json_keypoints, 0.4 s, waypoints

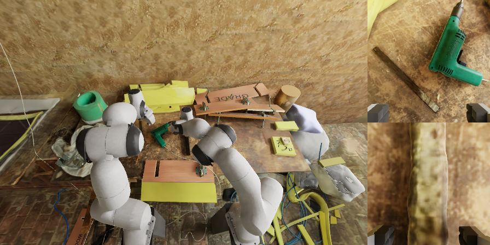R 609 -6 27, -1 1 -100, 2 -100 -1, 65. L 598 305 213, -1 0 -100, -55 -84 0, 76. Camera -117 35 1091, 62 -2 -79, -4 -100 -1
{"right": {"points": [609.5, -7.1, 147.4, 607.9, 36.4, 27.8, 609.8, -48.3, 27.0]}, "left": {"points": [598.5, 305.0, 333.3, 571.3, 264.9, 213.4, 624.3, 345.4, 213.1]}}

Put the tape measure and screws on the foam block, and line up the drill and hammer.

{"right": {"points": [607.0, -7.6, 230.4, 605.5, 35.0, 110.2, 607.7, -51.0, 110.5]}, "left": {"points": [598.8, 305.3, 333.1, 571.0, 264.5, 213.3, 624.9, 346.3, 213.0]}}
